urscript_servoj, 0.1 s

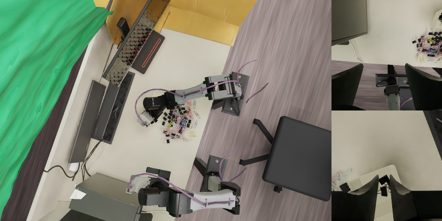R joints 25 114 67 -2 -22 -31, 405 12 31, 39 60 -70, 88 -46 10, 22. L joints 11 87 110 -86 4 9, 282 279 310, 46 1 -89, 2 -100 0, 87. Camera 308 46 1461, 1 -6 -100, -96 -27 0
servoj([0.4388, 1.9837, 1.1637, -0.0407, -0.3784, -0.5497]) # right
rq_move(190) # right
servoj([0.1974, 1.5151, 1.9227, -1.5091, 0.0770, 0.1558]) # left
rq_move(0) # left

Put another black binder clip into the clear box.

servoj([0.4385, 1.9870, 1.1679, -0.0445, -0.3785, -0.5454]) # right
rq_move(226) # right
